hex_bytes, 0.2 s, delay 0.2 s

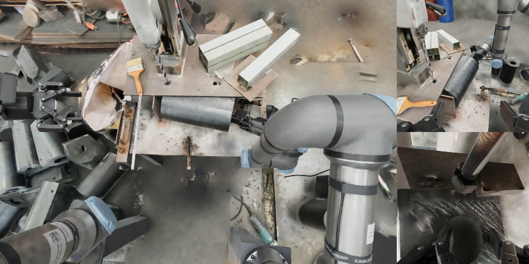R 103 833 336, -79 37 48, 30 93 -20, 56. L -371 527 253, 84 50 19, 22 1 -98, 82. Camera 893, -5 95 31, 100 5 0

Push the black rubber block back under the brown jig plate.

82A7F980F7FE80F8005A28008008008008008000FD
